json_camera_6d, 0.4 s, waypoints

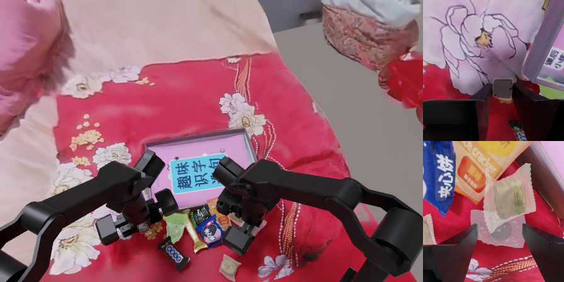R 99 217 815, 2 59 81, 55 -68 48, 60. L -172 219 815, 1 60 80, 88 -38 28, 24. Camera 803, 0 -58 -82
{"right": {"position": [0.099, 0.217, 0.815], "rotation": [-0.837, -0.430, 0.337, 0.546, -0.683, 0.485], "gripper": 0.060}, "left": {"position": [-0.172, 0.219, 0.815], "rotation": [-0.469, -0.708, 0.528, 0.883, -0.380, 0.275], "gripper": 0.024}}

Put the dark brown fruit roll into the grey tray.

{"right": {"position": [0.099, 0.217, 0.813], "rotation": [-0.837, -0.432, 0.335, 0.546, -0.683, 0.485], "gripper": 0.053}, "left": {"position": [-0.173, 0.219, 0.815], "rotation": [-0.469, -0.707, 0.529, 0.883, -0.379, 0.277], "gripper": 0.016}}
